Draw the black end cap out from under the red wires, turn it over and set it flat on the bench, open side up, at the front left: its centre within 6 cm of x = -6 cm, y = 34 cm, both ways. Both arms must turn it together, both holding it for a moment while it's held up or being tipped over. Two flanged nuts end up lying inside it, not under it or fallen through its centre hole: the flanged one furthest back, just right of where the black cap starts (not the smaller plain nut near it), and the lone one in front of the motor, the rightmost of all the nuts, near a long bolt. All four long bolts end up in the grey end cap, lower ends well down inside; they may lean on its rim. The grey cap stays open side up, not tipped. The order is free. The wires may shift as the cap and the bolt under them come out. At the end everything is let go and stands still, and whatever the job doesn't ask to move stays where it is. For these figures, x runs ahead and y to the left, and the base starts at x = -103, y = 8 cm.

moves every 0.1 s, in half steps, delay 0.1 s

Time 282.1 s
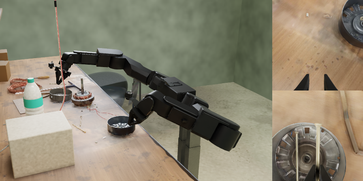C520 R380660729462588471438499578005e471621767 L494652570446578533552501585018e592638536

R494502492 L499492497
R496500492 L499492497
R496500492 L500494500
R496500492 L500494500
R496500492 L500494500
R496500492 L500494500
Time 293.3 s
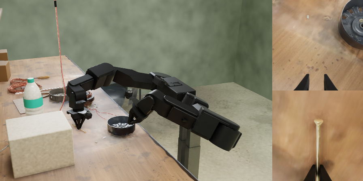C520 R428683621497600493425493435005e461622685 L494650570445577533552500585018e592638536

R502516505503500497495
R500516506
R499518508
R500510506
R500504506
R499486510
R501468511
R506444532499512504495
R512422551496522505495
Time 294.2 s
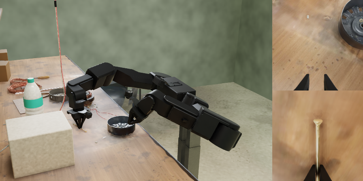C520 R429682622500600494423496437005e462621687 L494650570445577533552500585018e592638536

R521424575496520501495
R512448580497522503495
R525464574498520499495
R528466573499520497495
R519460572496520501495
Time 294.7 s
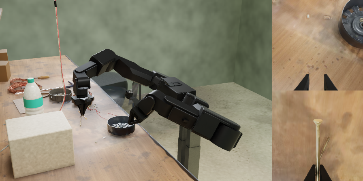C520 R432669638497599490410493458005e464607709 L494650569445577533552500585018e593638536

R512462574496522501495
R505464576496524499495e515482592
R500464574496524501495e513490589
R500462568492522499495
R490458566494524500495
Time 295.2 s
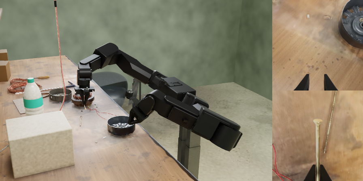C520 R431663656495599488402493480005e466602728 L494650569445577533552500585018e593638536

R478456562493524502495
R469464564494526500495
R462466561494528500495e509508554
R453466556493528502495e506512544
R449464550489526501495
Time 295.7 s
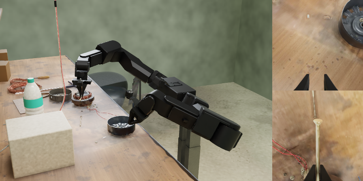C520 R425657669492599487400492500005e469602739 L494650569445577533552500585018e593638536

R441474554494530500495
R438476550492532499495
R435478552492530499495
R434482555492530499495
R434486557492532499495
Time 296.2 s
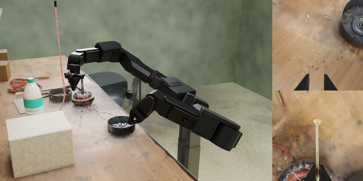C520 R412652680488598484403492522005e469604744 L494650569445577533552500585018e593638536

R435488558492532499495e490522516
R439488559492532499495e490524518
R441490560491530501495
R442486564493530502495
R445488568493530502495
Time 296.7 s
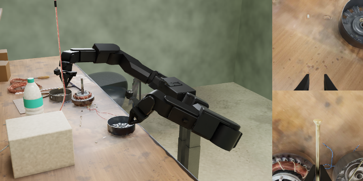C520 R398651692486598483411495545005e467608746 L494650569445577533552500585018e593638536

R450496571492532499495
R452500577492532499495
R457504580494532500495
R464506581494530500495
R470506574496526501495e500520530
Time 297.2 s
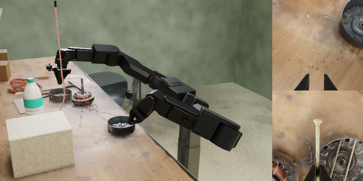C520 R387652709482597482426498567005e466611749 L494650569445577533552500585018e593638536

R478504556496520501495e500518523
R489506538492512499495
R493504533496510501495
R490508535496510501495
R493510533496510501495
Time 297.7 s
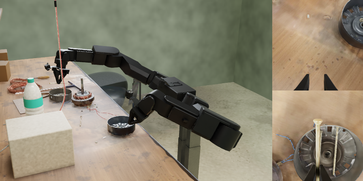C520 R383655717480597484433499574005e466614752 L494650569445577533552500585018e593638536

R493508532497510501495
R497504527498506499495
R497502520
R497506514
R499508516
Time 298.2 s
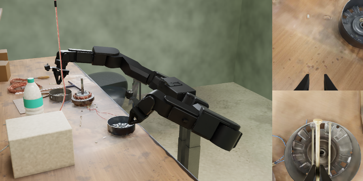C520 R382657721479596483436500577005e466615754 L494650569445577533552500585018e593638536

R499510515
R501510515
R501506511
R501502509
R502500507
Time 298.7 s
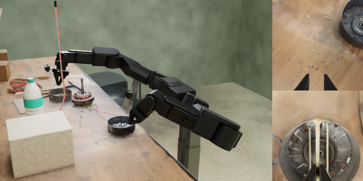C520 R382659723479596483437500578005e466616755 L494650569445577533552500585018e593638536

R502500507
R502500507
R502500507
R502500507
R502498505
R501498503
R500496500
R500496500
R500496500
R500496500
R500496500
R500496500
R500496500
hold
R499510502
R497524501
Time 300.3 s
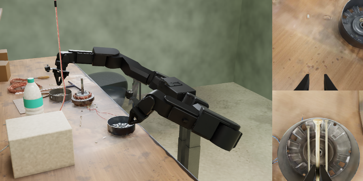C520 R382660723479596483437500578005e466617755 L494650569445577533552500585018e593638536

R501544504
R502564507
R508568507
R509558505
R506536500
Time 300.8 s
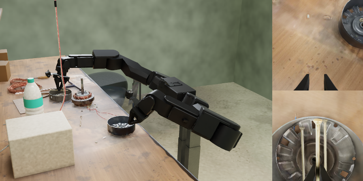C520 R382670725478596482437500578005e466620758 L494650569445577533552500585018e593638536

R504526499e496520511
R503514499500500500514e499516510
R504508495496500499513
R501500496498500499511
R500498494
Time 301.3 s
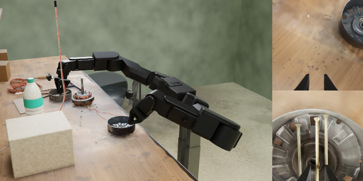C520 R382674725479596484437499578017e466623760 L494650569445577533552500585018e593638536

R500500494
R500500494
R501486492498500499510
R501472490498500499510
R506450464499492502506
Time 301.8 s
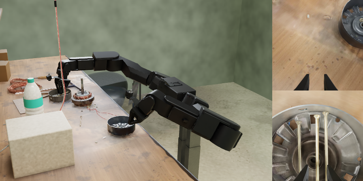C520 R383674726480597485438499578024e466622759 L494650569445577533552500585018e593638536

R510428440499486502500
R516434412497478503500
R518456405499476504500
R527476416501476498500
R521480438501482498500
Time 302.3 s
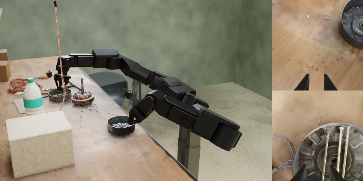C520 R386665714482597484429498570027e466618755 L494650570445577533552500585018e593638536

R525478434499482502500
R535480428500478500500
R543480418500474500500
R533482429500480500500
R540484438500480500500e507474481
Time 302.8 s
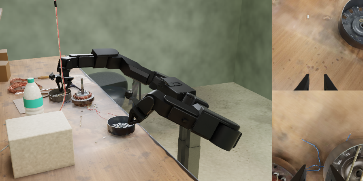C520 R393663701486598484419498559027e465616752 L494650570445577533552500585018e593638536

R551484439500478500500e509472486
R558486437506476500500
R546492446503480499500
R551494450503480499500
R560492455503480499500
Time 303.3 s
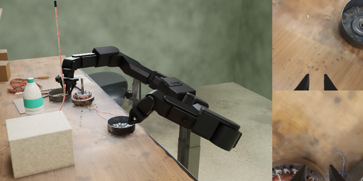C520 R404662689490598484410498544027e466612749 L494650570445577533552500585018e593638536

R572490451503476499500
R555492462501480498500
R553496457501480498500
R556498449500478500500
R568500437501474498500
